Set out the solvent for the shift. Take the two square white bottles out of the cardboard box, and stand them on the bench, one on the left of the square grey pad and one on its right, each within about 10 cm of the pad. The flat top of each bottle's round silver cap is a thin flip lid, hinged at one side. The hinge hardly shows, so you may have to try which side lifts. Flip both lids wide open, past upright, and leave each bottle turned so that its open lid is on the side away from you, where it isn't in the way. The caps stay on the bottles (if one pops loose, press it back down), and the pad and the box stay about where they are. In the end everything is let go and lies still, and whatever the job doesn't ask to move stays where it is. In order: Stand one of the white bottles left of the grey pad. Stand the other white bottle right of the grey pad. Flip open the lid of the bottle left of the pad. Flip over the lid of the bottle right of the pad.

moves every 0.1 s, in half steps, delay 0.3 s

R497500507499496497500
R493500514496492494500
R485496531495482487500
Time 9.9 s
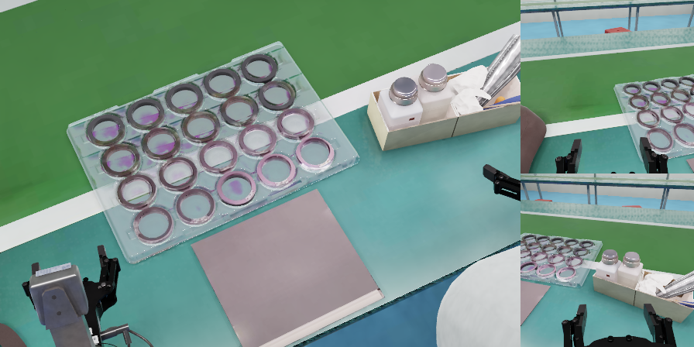C559 R579715391437527573575500566070e632694263 L442716353471526592595500530070e486705215

R479494543493476481500
R477490553494472480500
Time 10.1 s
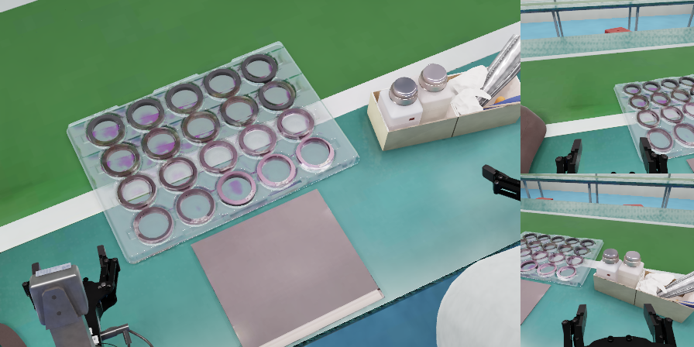C559 R579716392436528571574500567070e633694265 L442716353471526592595500530070e486705215

R473490556492468479500
R477492558493468477500
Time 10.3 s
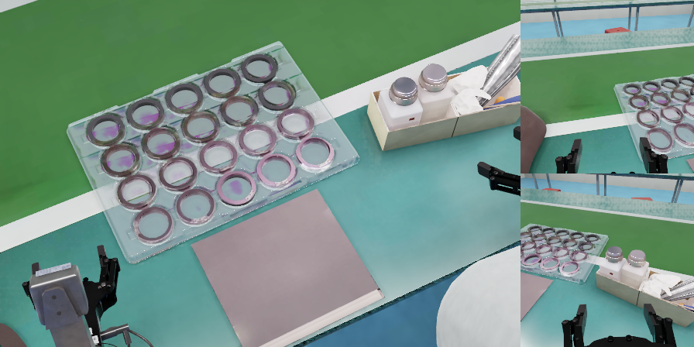C559 R577716395433534566569499572070e637695272 L442716353471526592595500530070e486705215

R476490560493470477500
R474492559493470477500
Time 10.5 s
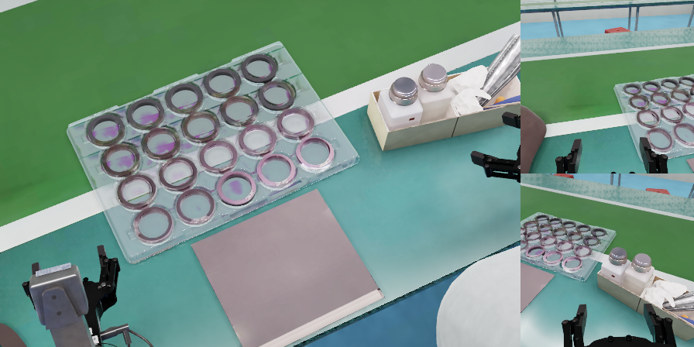C559 R575716399429541557561497579070e642695283 L442716353471526592595500530070e486705215

R476490560493470477500
R478492560491470476500
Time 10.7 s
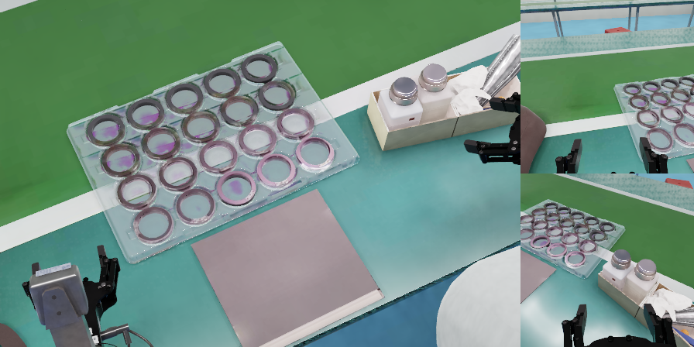C559 R572716405426549547551495586070e647692297 L442716353471526592595500530070e486705215

R480494561492470479500
R482498562494472480500
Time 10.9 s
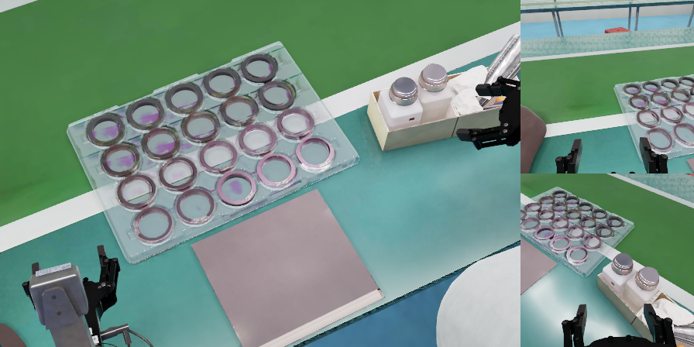C559 R569716409426556537541494591070e649688310 L442716353471526592595500530070e486705215

R482498556495476482500
R483494545497482488500
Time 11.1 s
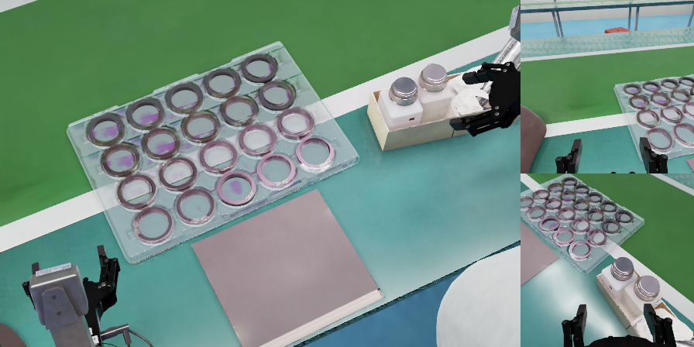C559 R567717414427563526530495595070e649683323 L442716353471526592595500530070e486705215

R483494536498486490500e467466560
R484498528497488492500e473466552
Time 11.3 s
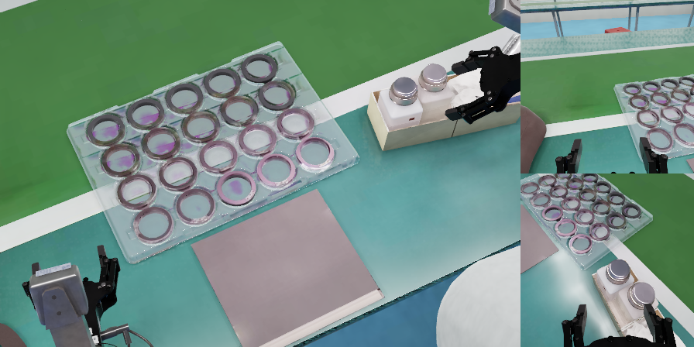C559 R566718419430569517520496598070e645679334 L442716353471526592595500530070e486705215

R492498525498490490500
R493498523499492493500
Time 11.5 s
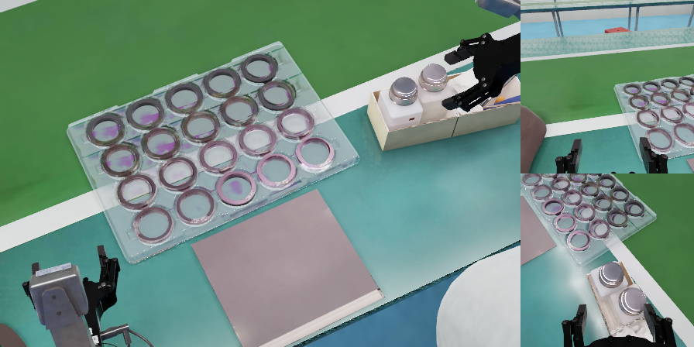C559 R564718423432572512514497599070e641677341 L442716353471526592595500530070e486705215

R490498517498492495500
R494498513497494496500e489474523
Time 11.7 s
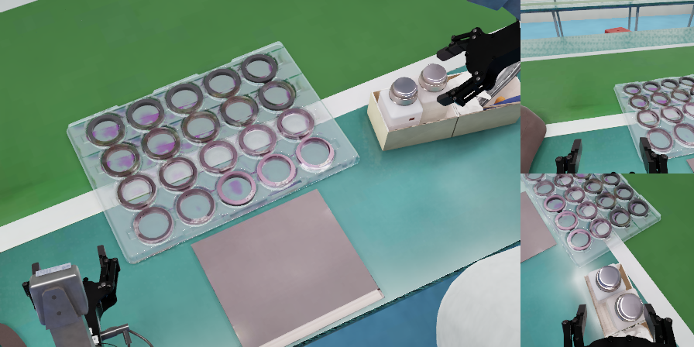C559 R563719425434575508509498600070e638674345 L442716353471526592595500530070e486705215

R492498512499494497500e492470523
R501502516499494493500
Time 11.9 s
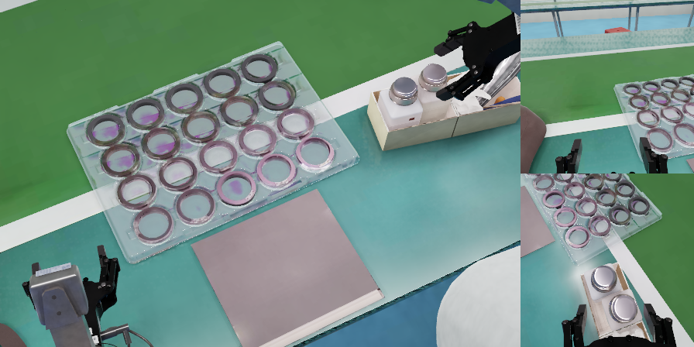C559 R562719427436577505506498600070e636672348 L442716353471526592595500530070e486705215

R498500514498494495500
R493496510
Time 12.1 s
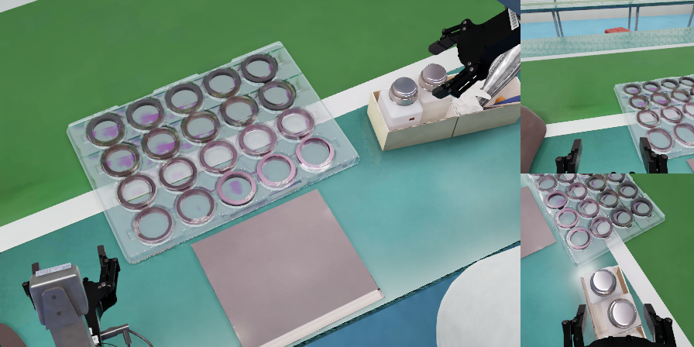C559 R561719427436577503504499600070e634670351 L442716353471526592595500530070e486705215

R496496505e499490506
Re504492502
